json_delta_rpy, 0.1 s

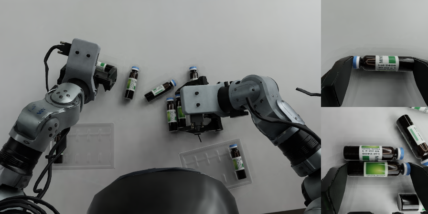R 234 -43 15, 0 70 -71, 100 1 0, 68. L 342 124 16, 64 -26 -73, -38 -93 0, 68. Camera 118 11 723, 18 -1 -98, -8 -100 0

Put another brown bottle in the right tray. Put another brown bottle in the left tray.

{"right": {"position": {"x": 0.0, "y": 0.6, "z": 6.0}, "rotation": {"roll": 0.0, "pitch": 0.0, "yaw": 0.2}, "grip": 0.33}, "left": {"position": {"x": 0.4, "y": 0.0, "z": 5.9}, "grip": 0.34}}
